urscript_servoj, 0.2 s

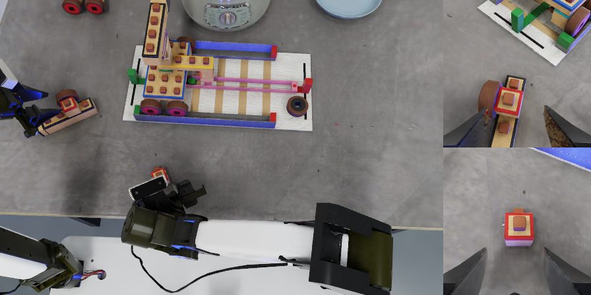R joints 80 109 68 -18 36 46, 175 113 51, 62 31 -72, 44 -90 -1, 49. L joints 30 94 68 -50 42 73, 346 367 113, 46 -52 -73, -74 -67 1, 49. Camera -2 -28 795, 35 2 -94, 3 -100 -1
servoj([1.3918, 1.9087, 1.1865, -0.3087, 0.6357, 0.8002]) # right
rq_move(115) # right
servoj([0.5151, 1.6407, 1.1838, -0.8791, 0.7369, 1.2664]) # left
rq_move(113) # left

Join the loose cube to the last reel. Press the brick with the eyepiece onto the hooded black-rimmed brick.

servoj([1.3840, 1.9310, 1.1996, -0.3049, 0.6594, 0.8036]) # right
rq_move(113) # right
servoj([0.5925, 1.7690, 1.2612, -1.0034, 0.7755, 1.5345]) # left
